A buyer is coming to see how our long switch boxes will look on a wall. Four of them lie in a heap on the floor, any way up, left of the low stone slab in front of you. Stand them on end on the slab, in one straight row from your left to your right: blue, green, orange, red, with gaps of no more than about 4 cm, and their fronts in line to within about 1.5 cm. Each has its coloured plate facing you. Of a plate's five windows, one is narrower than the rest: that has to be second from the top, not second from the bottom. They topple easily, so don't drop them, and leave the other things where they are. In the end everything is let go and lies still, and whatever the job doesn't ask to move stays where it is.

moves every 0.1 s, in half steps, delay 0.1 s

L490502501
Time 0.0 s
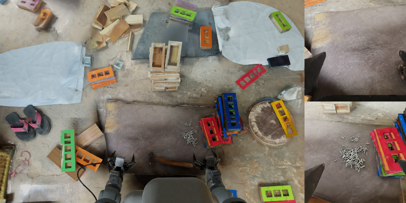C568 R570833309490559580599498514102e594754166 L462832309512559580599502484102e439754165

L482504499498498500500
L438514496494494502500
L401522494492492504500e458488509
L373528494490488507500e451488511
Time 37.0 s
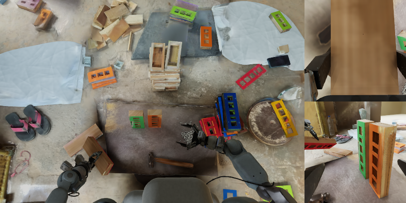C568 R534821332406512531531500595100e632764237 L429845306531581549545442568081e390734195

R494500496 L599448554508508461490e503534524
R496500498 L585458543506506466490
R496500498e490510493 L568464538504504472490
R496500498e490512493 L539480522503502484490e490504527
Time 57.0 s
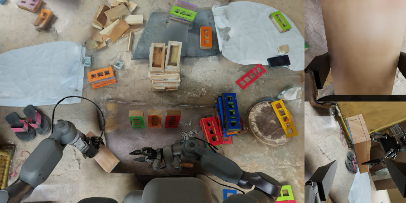C568 R469804294403521490477405522069e620770256 L429818306527596489429512431081e377716236

R463496480518486503500e483492553 L494490498502518508490
R483502489508492502500 L498496502502508504490
R498506492
R500504496e502494508
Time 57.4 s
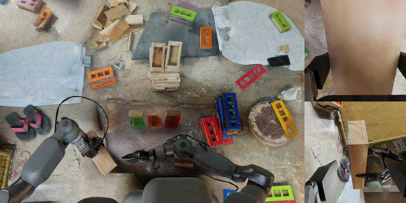C568 R464803292403520485478403512069e617771262 L428817305523597488423510437081e377717236

R500500496
hold
R500502496
R500502496
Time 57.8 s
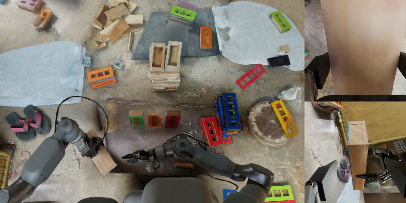C568 R464803291403520484478403512069e616770263 L428817305522597488423510437081e377717236

hold
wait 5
R492500498
R484502495
R453508489498502500500
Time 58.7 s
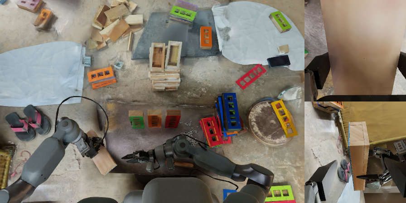C568 R463803291403520484478403512069e615771264 L428817305522597488423510437081e377717236

R431516484e454516529
R439512482e458510535
R457510491
R468508498
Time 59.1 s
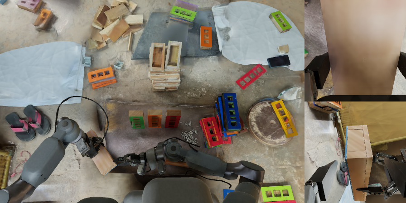C568 R452805288403520485478403513069e608774267 L428817305522597488423510437081e377717236

R472508498
R474508500
R474508498e479500519
R478506497e483498521
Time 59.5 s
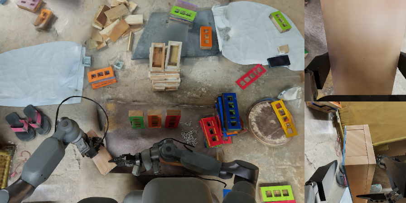C568 R447806288403520485478403513069e604775269 L428817305522597488423510437081e377717236

R482504499
R490502501498500500460
R496500500498500500460
R498502502500500500460
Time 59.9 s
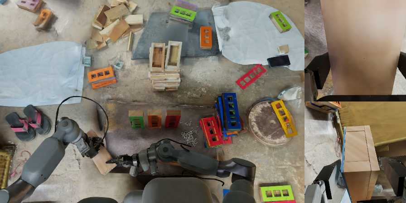C568 R444807287403520485478403513050e602775271 L428817306522597488423510437081e377717236

R498498502500500500460
R498498502500500500460
R498498502500500500460
hold
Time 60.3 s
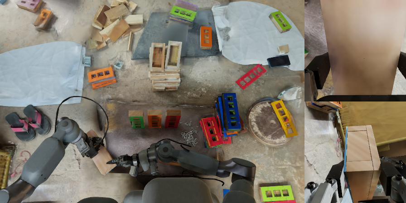C568 R444808287403520485478403513040e602775271 L428817306522597488423510437081e377717236

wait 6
L502500500500500500521
L502500500500500500521
L500500500500500500518
L498500500500500500506
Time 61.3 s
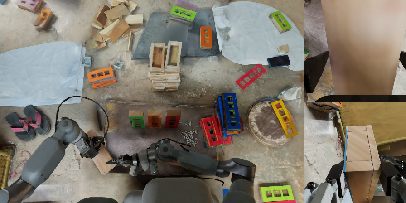C568 R444808287403520485478403514040e602775271 L428817305523597488423510437097e377717236

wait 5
L498498500
L498494500
R500500508496502498490 L492468504
R501500518490502497490 L486444507
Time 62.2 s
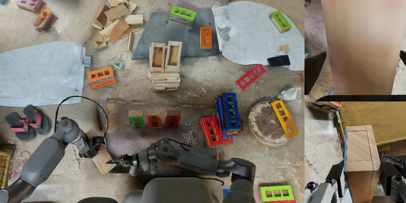C568 R444808287403520485478404514040e602775271 L428816305523597487423510437100e377715236

R508502562469510488490 L480430501
R512506601451518481490 L477432487
R516510629447526477490 L474444464
R516510631443528477490 L473456446
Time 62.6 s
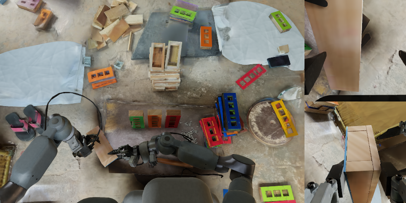C568 R446808304404527488471417547040e599773276 L423801304523597489423511437100e377700231

R518510629443528477490 L474478427
R518510633443528477490 L479492425
R516510633443532479490 L489500447
R516510633443534481490 L496498470
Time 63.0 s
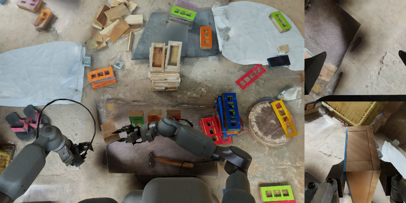C568 R449809329408538494475451583040e593770284 L418797292522597488423510437100e379681225

R518512625443534481490 L501500488
R518512625445536481490 L502500494
R514520603455532487490
R513530581463526490490
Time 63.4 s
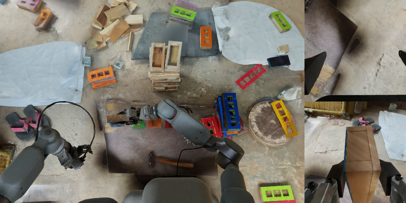C568 R451810353412547500494489599040e584767291 L418797290522597488423510437100e380678224

R511544545476514493490
R508544526490506497490e485488515
R504532508e497488512
R504522502
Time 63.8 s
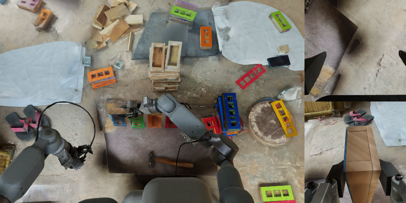C568 R452818359413549501501500600040e579766294 L418797290523597488423510437100e380678224

R502510498
R502506498
hold
hold
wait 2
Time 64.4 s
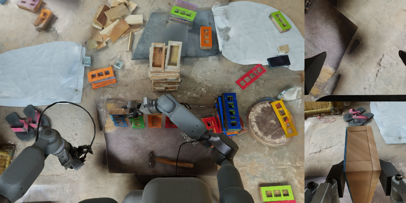C568 R452819359413549501500500600040e579765294 L418797290523597488423510437100e380678224

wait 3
R502504498
R502510498
R504516496
R506518496498500498490
R504514496e502492508
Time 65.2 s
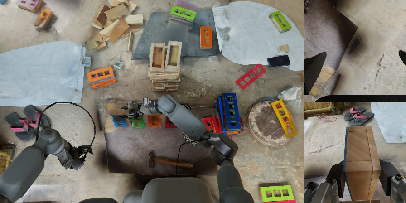C568 R453820359413549500500500600040e579765294 L418797290523597488423510437100e380678224

R502512500e503490510
R504512502
R504512506
R502510504
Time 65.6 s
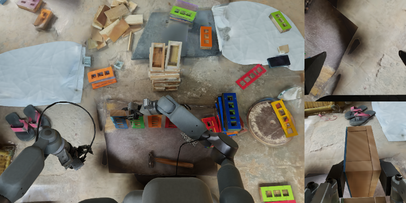C568 R453823358413550500500501600040e579764295 L418797290523597488423510437100e380678224

R502510502
R504514502
R500500500500500500490
hold
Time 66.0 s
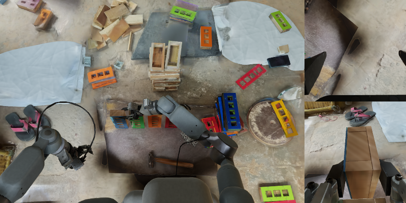C568 R452823358413549499499500600040e579764295 L418797290523597488423510437100e380678224

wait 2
R502502500500500500522
R502502500500500500522
R502502500500500500520
R502504500500500500507
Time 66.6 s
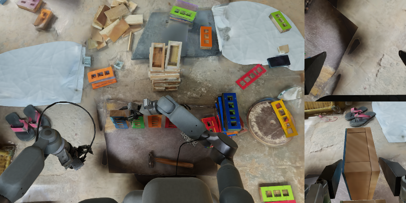C568 R452822358413549499499500600060e579764295 L418797290523597488423510437100e380678224

hold
R502504500
R502504500
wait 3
R502500500
R506498502
R530484500
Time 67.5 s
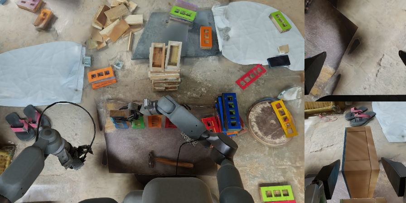C568 R453823358413549499499500600061e581764295 L418797290523597488423510437100e380678224

R550468499
R566454502
R570446498
R576442497
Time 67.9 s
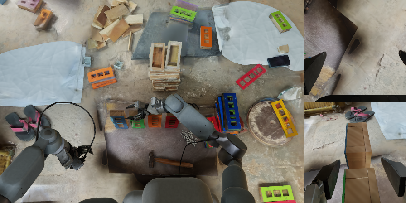C568 R464817358413549499500501600061e590763293 L418797290523597488423510437100e380678224

R580438497
R566444498
R552450501
R528468498
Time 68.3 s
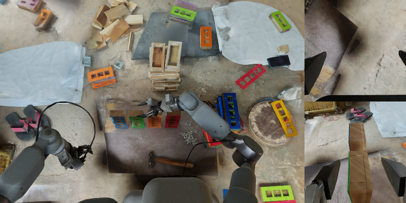C568 R481807358413549499500501600061e604759290 L418797290523597488423510437100e380678224

R512482499
R500490496
R498494498
R498496500
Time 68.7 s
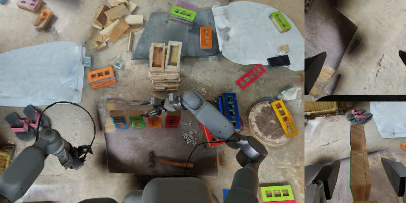C568 R483805358413549499499500600061e606758290 L418797290523597488423510437100e380678224

R498496500
R498496500
hold
hold
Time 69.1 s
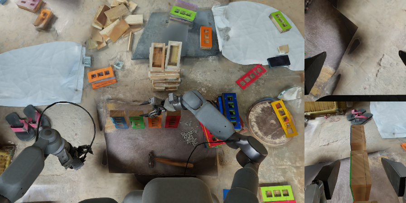C568 R483805358413549499499500600061e606758290 L418797290523597488423510437100e380678224

hold
hold
hold
hold
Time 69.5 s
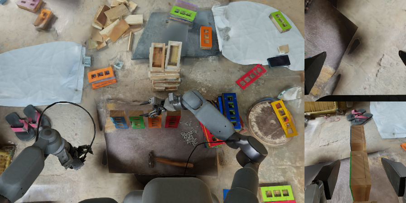C568 R483804358413549499499500600061e606758290 L418797290523597488423510437100e380678224

hold
hold
hold
hold
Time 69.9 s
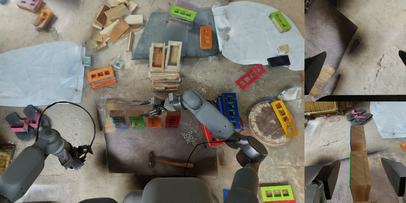C568 R483804358413549499499500600061e606758290 L418797290523597488423510437100e380678224

done
